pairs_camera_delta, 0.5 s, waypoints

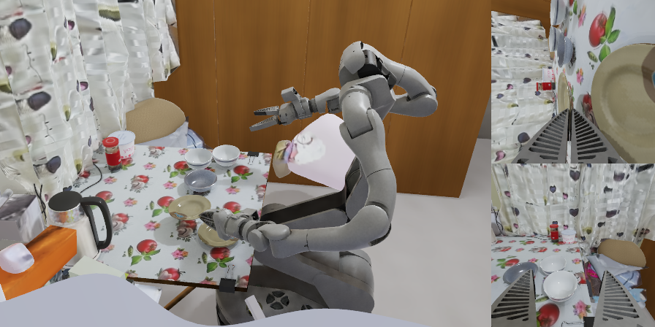R 36 -176 2105, -92 21 31, 15 -56 82, 119. L -149 186 1801, -63 -10 77, 24 92 31, 3. Camera 1251, 0 -83 -56

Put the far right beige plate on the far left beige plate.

R: grip=-1 | L: position x=+70 y=+33 z=-32 rotation rx=-0.6 ry=+0.8 rz=-0.2 grip=-3
